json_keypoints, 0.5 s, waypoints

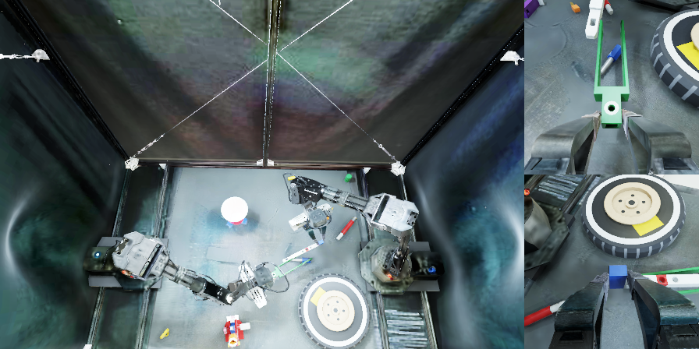R 59 -191 167, -72 -40 -56, -43 90 -8, 18. L -53 -25 72, 39 -69 -61, -87 -50 1, 19. Camera -213 27 1238, 44 -1 -90, 1 -100 2
{"right": {"points": [145.9, -142.6, 234.3, 67.4, -207.5, 168.1, 51.2, -173.6, 164.9]}, "left": {"points": [-100.1, 57.9, 145.3, -70.3, -34.4, 72.0, -36.2, -14.8, 71.8]}}

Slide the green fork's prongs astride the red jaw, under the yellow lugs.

{"right": {"points": [146.3, -134.8, 153.1, 60.8, -195.3, 93.6, 50.9, -177.9, 93.6]}, "left": {"points": [-98.1, 56.4, 147.4, -59.4, -31.4, 74.7, -42.1, -21.5, 74.7]}}
